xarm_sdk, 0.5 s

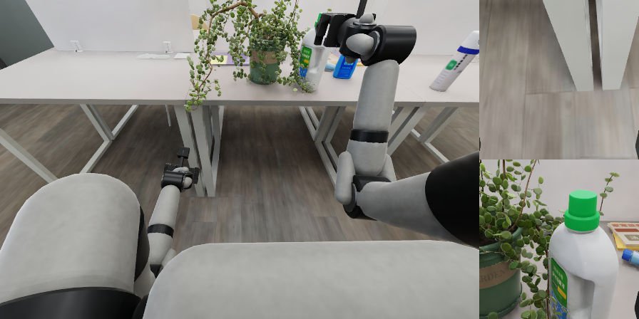R 679 -223 251, 100 2 -5, 2 -100 -1, 89. L 585 280 -261, 73 12 -67, -3 -98 -20, 89. Base. Camera 62 53 356, 70 -2 -72, -2 -100 1
right.set_servo_cartesian([679.0, -223.3, 250.7, -171.4, -87.1, -7.6])
right.set_gripper_position(845)
left.set_servo_cartesian([584.7, 280.0, -260.7, -163.8, -45.4, -13.2])
left.set_gripper_position(844)
base.move(0.0, 0.0, 0.0)

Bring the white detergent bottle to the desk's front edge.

right.set_servo_cartesian([679.0, -223.3, 250.4, -172.4, -87.0, -6.6])
right.set_gripper_position(844)
left.set_servo_cartesian([584.8, 280.0, -260.5, -163.8, -45.5, -13.2])
base.move(25.5, -0.1, 0.0)
